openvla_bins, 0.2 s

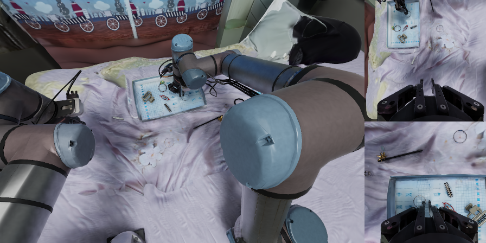R -6 -147 835, -2 42 91, -96 23 -13, 11. L -357 22 555, -3 28 96, 23 94 -26, 24. Camera 785, 0 -41 -91

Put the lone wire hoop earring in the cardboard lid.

122 160 103 127 118 106 34 128 128 128 128 128 128 69
